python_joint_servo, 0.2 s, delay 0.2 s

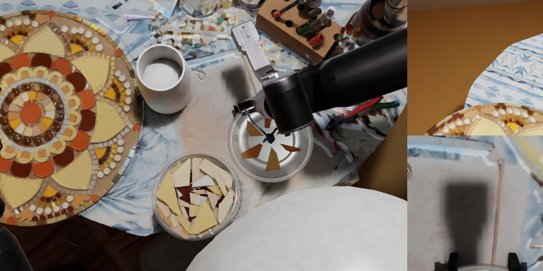R joints 59 57 -102 -119 127 -2 -67, 303 -203 15, 26 -6 -96, -21 -98 0, 52. L joints -16 19 8 -103 -28 60 8, 563 233 178, 79 -12 -60, -14 -99 1, 69. Camera 165 15 1019, 13 -9 -99, -56 -83 0
right.servo_j([1.024, 0.998, -1.777, -2.079, 2.213, -0.026, -1.166])
right.gripper.move(0.052)
left.servo_j([-0.277, 0.329, 0.146, -1.789, -0.493, 1.053, 0.133])
left.gripper.move(0.069)

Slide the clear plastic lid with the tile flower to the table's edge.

right.servo_j([1.061, 0.996, -1.833, -2.093, 2.222, -0.057, -1.156])
